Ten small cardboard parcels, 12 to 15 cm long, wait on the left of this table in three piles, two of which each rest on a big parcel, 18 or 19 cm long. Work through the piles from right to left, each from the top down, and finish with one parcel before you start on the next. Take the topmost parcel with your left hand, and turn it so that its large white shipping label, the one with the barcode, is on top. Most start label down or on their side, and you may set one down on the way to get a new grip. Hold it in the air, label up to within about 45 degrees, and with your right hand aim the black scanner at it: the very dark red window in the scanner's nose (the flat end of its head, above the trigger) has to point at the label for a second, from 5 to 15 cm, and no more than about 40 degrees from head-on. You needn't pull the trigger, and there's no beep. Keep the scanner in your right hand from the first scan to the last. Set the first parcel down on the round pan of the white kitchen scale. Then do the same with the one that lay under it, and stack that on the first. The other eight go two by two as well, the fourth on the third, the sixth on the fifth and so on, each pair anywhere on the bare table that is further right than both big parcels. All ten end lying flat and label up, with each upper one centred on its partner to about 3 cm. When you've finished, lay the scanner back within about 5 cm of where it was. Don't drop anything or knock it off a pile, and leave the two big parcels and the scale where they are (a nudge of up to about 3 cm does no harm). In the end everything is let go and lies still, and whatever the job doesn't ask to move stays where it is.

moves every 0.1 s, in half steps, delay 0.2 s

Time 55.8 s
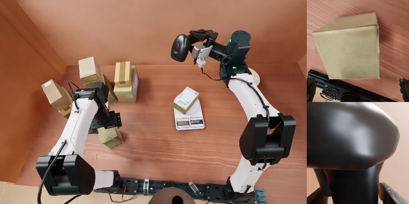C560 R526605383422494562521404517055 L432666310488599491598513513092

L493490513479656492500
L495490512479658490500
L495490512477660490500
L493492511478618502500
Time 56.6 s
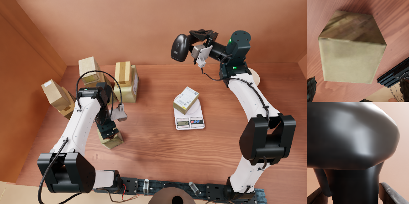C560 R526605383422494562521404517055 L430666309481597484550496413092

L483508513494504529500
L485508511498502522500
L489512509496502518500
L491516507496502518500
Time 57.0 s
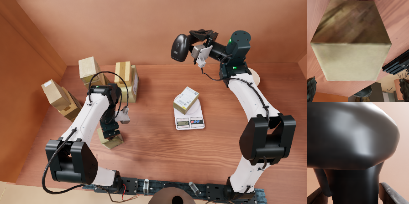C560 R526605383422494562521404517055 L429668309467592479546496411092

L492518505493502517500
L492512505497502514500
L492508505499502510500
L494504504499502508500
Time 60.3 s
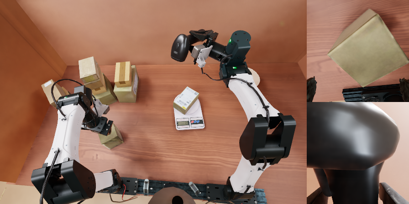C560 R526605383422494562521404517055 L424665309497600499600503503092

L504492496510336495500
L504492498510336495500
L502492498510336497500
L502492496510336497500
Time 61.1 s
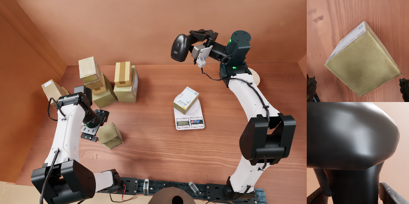C560 R526605383422494562521404517055 L425665310495600498507502600092

L502494498514426475500
L506498497519464462500
L512500497522484456500
L516504499526496452500
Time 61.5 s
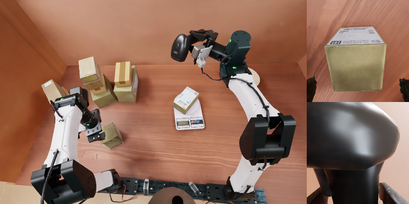C560 R526605383422494562521404517055 L423666310505600502457500590092

L520506502528504449500
L522506504526508458500
L521504506523510468500
L519506506520508474500
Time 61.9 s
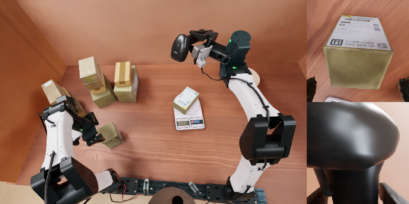C560 R526605383422494562521404517055 L423668309524596511453502588092

L514508505516506477500
L512512503514504479500
L508508503513504483500
L508502501509504487500
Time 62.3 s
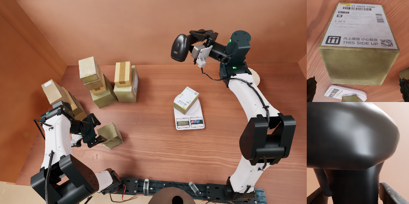C560 R526605383422494562521404517055 L425670310534593517455500589092

L506498501507504491500
L506498501505502494500
L504498500505500494500
L504498500505500494500
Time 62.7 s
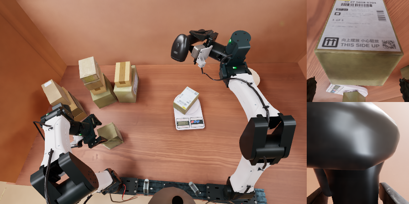C560 R526605383422494562521404517055 L425671310537591518456500590092

L504498500
L502496502
hold
hold
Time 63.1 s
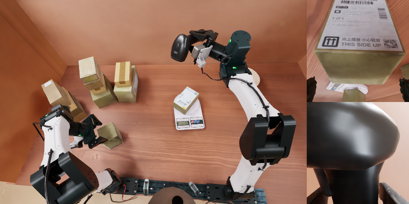C560 R526605383422494562521404517055 L426671310539590520456499590092

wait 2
L502502502
L506506503502500496500
L506510503
L506514501
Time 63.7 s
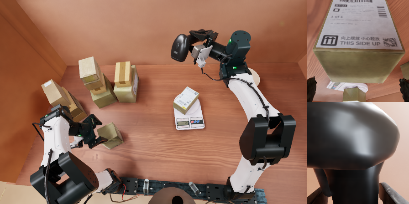C560 R526605383422494562521404517055 L426671310540589521456499590092

L504516502
L504520500
L502524500
L502528498
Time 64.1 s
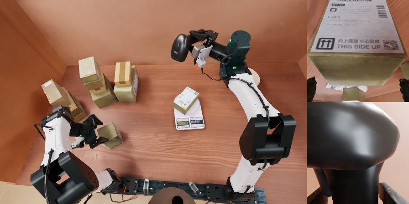C560 R526605383422494562521404517055 L426673311541589522456498590092

L504544498
L504558498
L504566496
L505568494
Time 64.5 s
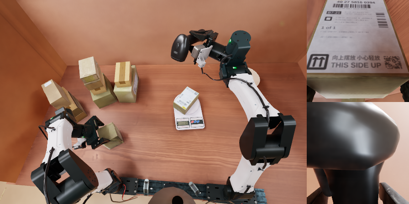C560 R526605383422494562521404517055 L426679311540589523456497590092

L505544494
L505522494
L502506498498500500471
L502504500498500500471
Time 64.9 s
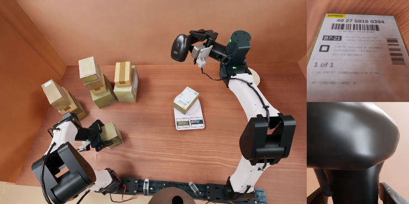C560 R526605383422494562521404517055 L426687310541589521456499590092

L502504500498500500483
L502504500498500500484
L502504498498500500485
L502504498498500500484
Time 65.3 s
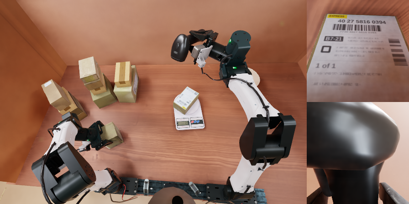C560 R526605383422494562521404517055 L426687311541589522456498590079

L502474498
L500444498500502500490
L496442504
L490448519519514514490
L494458519528526520490
L501462514532536523490
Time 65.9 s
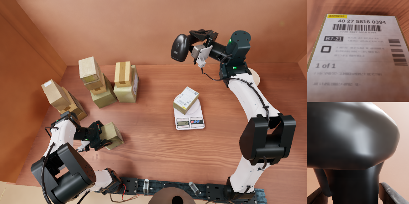C560 R526605383422494562521404517055 L427682310542588520458499591079

L509464515534542525490
L517466515532544527490
L523470514532544527490
L529474512530544526490
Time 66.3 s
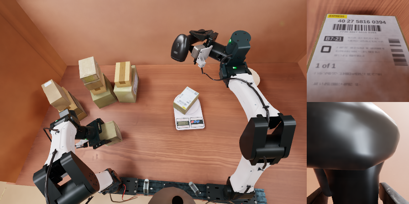C560 R526605383422494562521404517055 L429678311538589526474484595079

L531476511530544526490
L535476513530542526490
L539476513528542526490
L541474513528542524490
